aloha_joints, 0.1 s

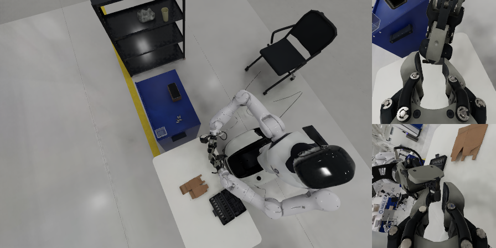R joints -95 -13 67 -94 26 -44 12, 368 -299 189, 60 77 -21, 30 -46 -84, 19. L joints 17 -95 2 -55 67 -25 12, 373 -285 190, -6 -93 -35, -88 22 -43, 32. Camera 641 -246 1531, -15 -27 -95, -88 48 0
[0.296, -1.654, 0.038, -0.963, 1.173, -0.432, 0.217, 0.28, -1.661, -0.219, 1.165, -1.643, 0.454, -0.767, 0.214, 0.17]

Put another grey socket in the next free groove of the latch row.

[0.296, -1.654, 0.038, -0.963, 1.173, -0.432, 0.217, 0.19, -1.707, -0.162, 1.168, -1.642, 0.471, -0.815, 0.179, 0.17]
